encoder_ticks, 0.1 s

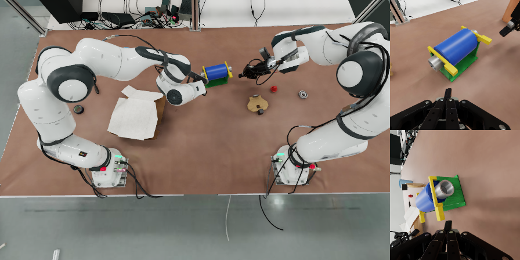R joints 6 14 8 -136 83 136 -48, 486 -264 116, 12 76 -64, -9 -64 -77, 1. L joints -22 28 -34 -119 104 154 -109, 409 -18 119, 58 -35 -74, -53 -85 -1, 0. Camera -151 9 1051, 30 1 -95, -1 -100 -1
2112,2202,2139,501,2991,3595,1499,1,1802,2367,1662,690,3234,3797,804,0

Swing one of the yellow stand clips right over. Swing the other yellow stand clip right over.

2112,2203,2138,502,2992,3595,1499,1,1793,2391,1666,714,3261,3785,783,0
